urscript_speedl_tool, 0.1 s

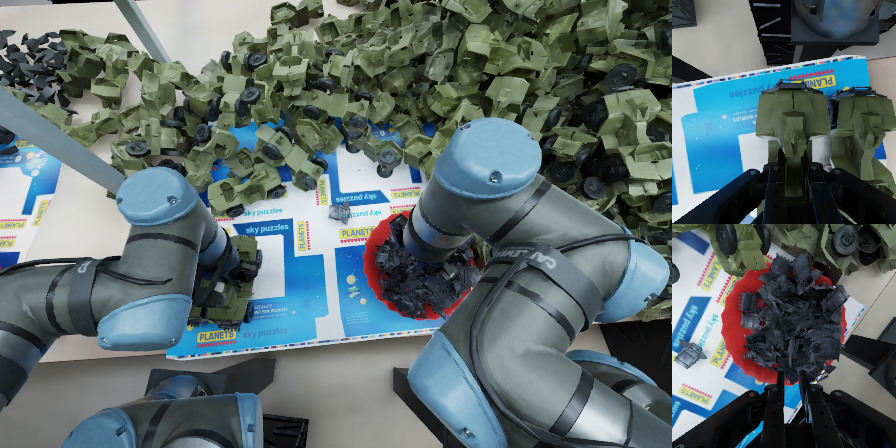R 142 521 115, 5 100 -8, 61 -10 -79, 20. L -210 599 92, -3 98 -18, -100 -2 6, 19. Camera 683, 0 94 34, 100 0 0

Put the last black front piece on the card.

speedl(in_tool([0.000, -0.006, -0.028, 0.02, -0.02, 0.03]), a=5) # right
rq_move(196) # right
speedl(in_tool([0.000, 0.000, 0.000, 0.00, 0.00, 0.00]), a=5) # left
rq_move(255) # left
